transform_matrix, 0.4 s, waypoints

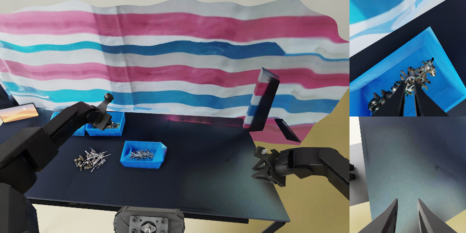R 377 -304 125, 15 56 -82, 97 -25 0, 27. L 615 259 40, 40 -24 -88, -51 -86 0, 12. Camera 4 -29 883, 62 1 -79, 5 -100 3
right matrix: 0.206 0.968 0.146 0.377 0.791 -0.252 0.558 -0.304 0.576 0.000 -0.817 0.125; gripper: 0.027
left matrix: 0.759 -0.514 0.400 0.615 -0.452 -0.858 -0.244 0.259 0.468 0.004 -0.884 0.040; gripper: 0.012

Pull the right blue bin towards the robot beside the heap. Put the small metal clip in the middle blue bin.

right matrix: 0.205 0.968 0.145 0.377 0.791 -0.251 0.558 -0.304 0.577 0.000 -0.817 0.125; gripper: 0.028
left matrix: 0.760 -0.508 0.405 0.617 -0.447 -0.861 -0.243 0.260 0.473 0.003 -0.881 0.042; gripper: 0.000
